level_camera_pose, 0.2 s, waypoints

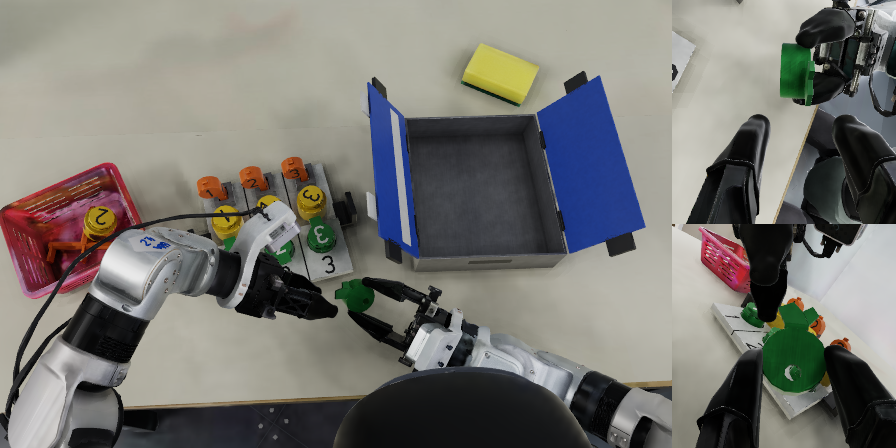R 32 601 176, -90 -6 42, 39 -52 76, 36. L -20 582 172, 82 56 -6, 40 -66 -64, 33. Camera 682, 0 91 41, 100 0 0
R508650294410494542539448576036 L495645293582556494540434436033

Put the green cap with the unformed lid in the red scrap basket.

R508650294409493542539448576000 L495643295583555497540436434032
